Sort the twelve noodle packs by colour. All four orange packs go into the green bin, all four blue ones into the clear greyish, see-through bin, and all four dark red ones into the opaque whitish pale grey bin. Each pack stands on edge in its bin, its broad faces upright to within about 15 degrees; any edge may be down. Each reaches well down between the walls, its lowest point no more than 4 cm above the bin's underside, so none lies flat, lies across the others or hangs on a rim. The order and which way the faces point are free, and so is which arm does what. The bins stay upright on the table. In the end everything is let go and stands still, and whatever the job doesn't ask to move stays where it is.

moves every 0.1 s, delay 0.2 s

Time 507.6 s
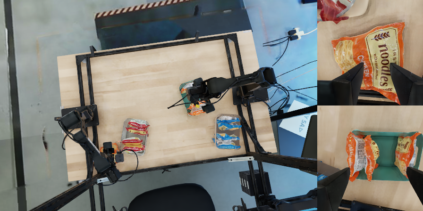C581 R554817307491599497464500593079 L433852232496600506512506401036

L500505500
L500503500
L500504501
L500504500
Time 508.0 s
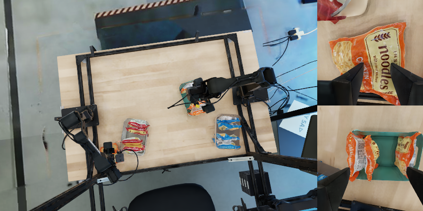C581 R554817307491599497464500593079 L433854232496600506512506401036

L500505500
L500504500
L500503501
L499502501
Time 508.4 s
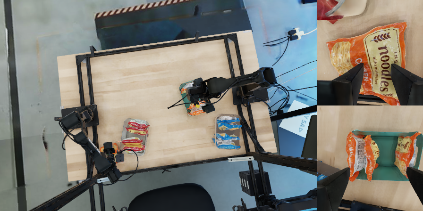C581 R554817307491599497464500593079 L433855231496600506512506401036

hold
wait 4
L500503501
L500504502
L500505502
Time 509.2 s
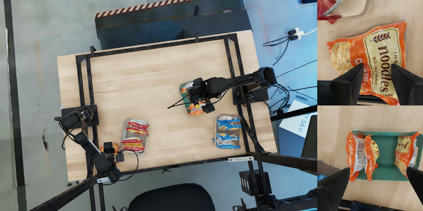C581 R554817307491599497464500593079 L433855231496600505512506401036

L500506502
L499505502
L499504502
L499502502
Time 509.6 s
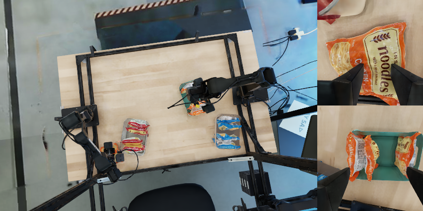C581 R554817307491599497464500593079 L433856231496600505512505401035

L498500502
L500501502
L499502502
L499502502
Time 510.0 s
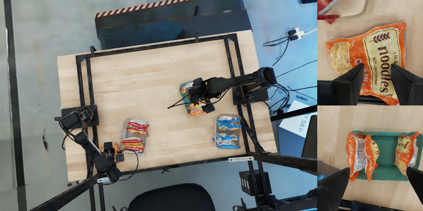C581 R554817307491599497464500593079 L434856231497600505512505401035

L499502502
L500502502
L499502502
L499502502
L500502502
L499502502
L499502508502500499500
L498502514502501499500
L498502513
L498502515502502499500
L498502517502502499500
L499502518501502498500
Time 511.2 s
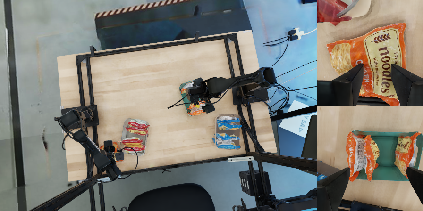C581 R554817307491599497464500593079 L434855234499600504511504401035

L499502518501502499500
L499502519502502499500
L499502518502503498500
L498502515502502498500
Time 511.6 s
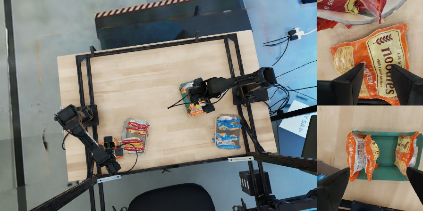C581 R554817307491600497464500593079 L434856240501600504508504400036

L499502515502502499500
L499502517501502499500
L499502519
L499501515501502499500
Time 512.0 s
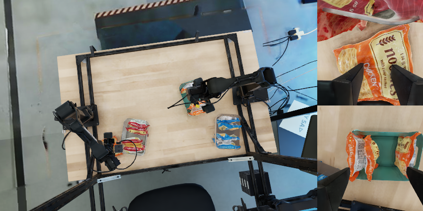C581 R554817307491599497464500593079 L433856245504600504505504400036

L499501515
L499501516502503499500
L500501516
L499502515501502500500
